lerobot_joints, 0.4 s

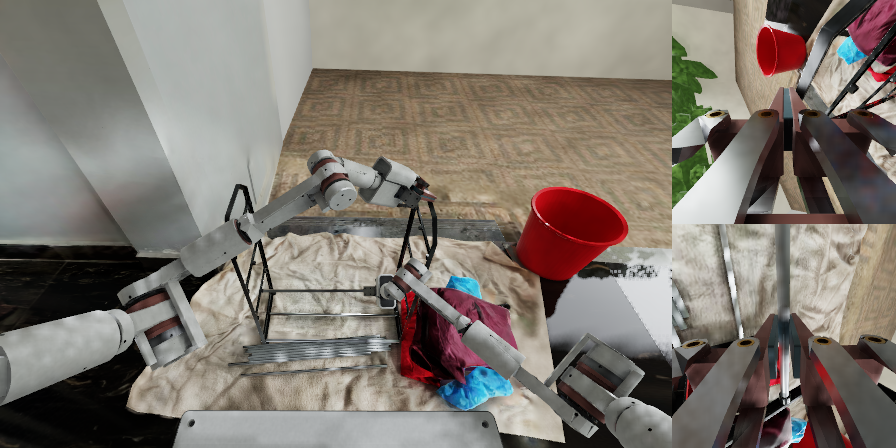R joints 136 -86 -142 -58 13 64 -45, 676 -130 165, 55 -2 -84, 84 1 55, 9. L joints -133 -103 149 -82 -25 56 82, 669 -207 560, 40 -74 -55, -25 49 -84, 0. Torso joints 84. Base. Camera 113 1 1029, 71 0 -71, 0 -100 0
{"right_j1.pos": 135.7, "right_j2.pos": -86.1, "right_j3.pos": -142.4, "right_j4.pos": -58.0, "right_j5.pos": 12.9, "right_j6.pos": 64.0, "right_j7.pos": -45.0, "right_grip.pos": 11, "left_j1.pos": -133.0, "left_j2.pos": -103.1, "left_j3.pos": 149.5, "left_j4.pos": -81.9, "left_j5.pos": -25.3, "left_j6.pos": 56.3, "left_j7.pos": 82.1, "left_grip.pos": 0, "t1.pos": 83.8, "forward.pos": 0.0, "left.pos": 0.0, "turn_left.pos": 0.0}

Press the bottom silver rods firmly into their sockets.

{"right_j1.pos": 135.7, "right_j2.pos": -86.1, "right_j3.pos": -142.4, "right_j4.pos": -58.1, "right_j5.pos": 13.0, "right_j6.pos": 64.0, "right_j7.pos": -45.0, "right_grip.pos": 7, "left_j1.pos": -133.8, "left_j2.pos": -102.8, "left_j3.pos": 149.6, "left_j4.pos": -81.8, "left_j5.pos": -26.4, "left_j6.pos": 58.0, "left_j7.pos": 82.2, "left_grip.pos": 0, "t1.pos": 83.8, "forward.pos": 0.0, "left.pos": 0.0, "turn_left.pos": 0.0}
